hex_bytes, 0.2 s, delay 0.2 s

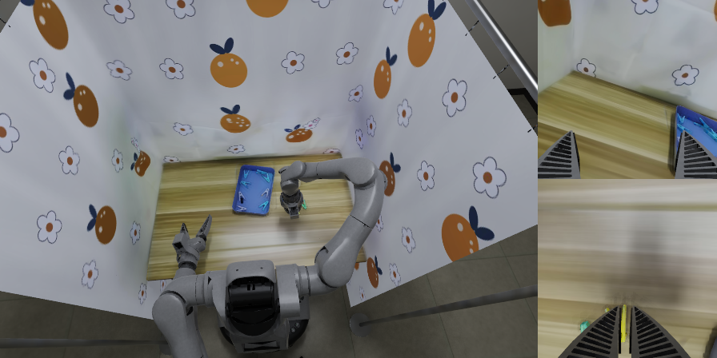R 103 1332 549, 11 99 0, -99 11 -12, 11. L -333 1232 468, -4 40 91, 94 -31 18, 119. Camera 1385, -1 88 48, 100 1 0

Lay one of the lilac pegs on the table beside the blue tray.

7A78E17E77E380B6FBE73800800800800800800021
